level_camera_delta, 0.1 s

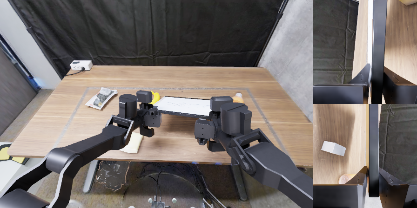R 201 425 335, 1 47 88, -4 -88 47, 9. L -8 476 419, 54 37 75, 4 88 -46, 9. Camera 629, -1 73 68, 100 1 0

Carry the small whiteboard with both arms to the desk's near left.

R460463499500494501491 L456466491500491502491
